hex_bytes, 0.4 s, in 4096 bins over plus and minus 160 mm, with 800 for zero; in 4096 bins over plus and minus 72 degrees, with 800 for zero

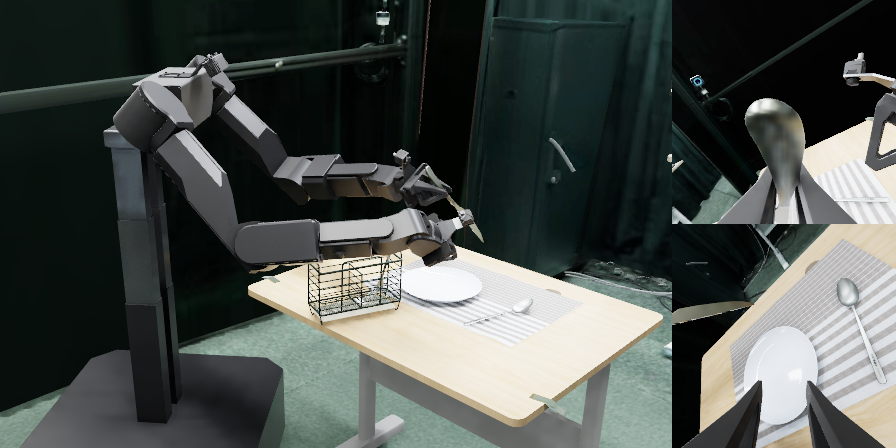R 250 634 1570, 58 53 63, 27 60 -75, 33. L 251 535 1685, 67 -10 -74, -60 50 -62, 12. Camera 802, 0 34 94, 100 0 0

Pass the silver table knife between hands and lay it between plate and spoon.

8434BC8C18CA700B019A54B77567F37F38E9B33FFF
